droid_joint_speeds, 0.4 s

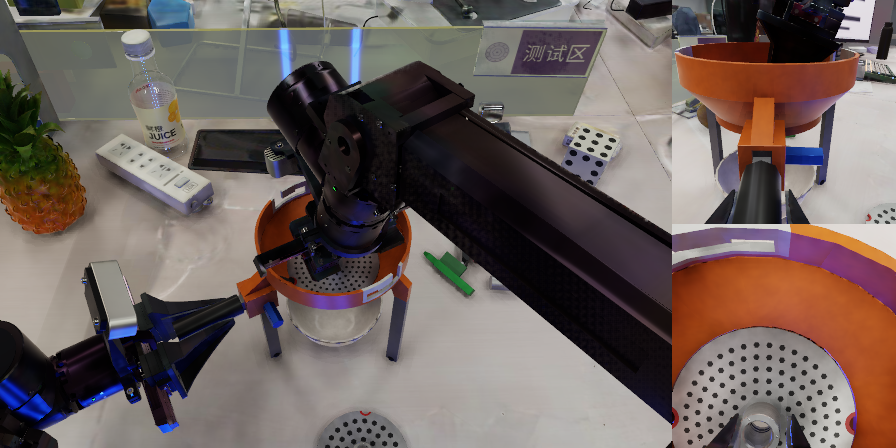R joints 35 123 120 -66 4 7, 416 -29 149, 31 13 -94, 46 -89 3, 21. L joints -12 114 31 87 50 -1, 362 85 126, 46 -88 4, -89 -47 -1, 20. Camera 71 -26 604, 65 -1 -76, -1 -100 0

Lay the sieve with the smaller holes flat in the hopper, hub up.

[0.01, 0.01, 0.01, -0.01, -0.02, 0.02, 0.60, 0.00, 0.00, 0.00, 0.00, 0.00, 0.00, 1.00]
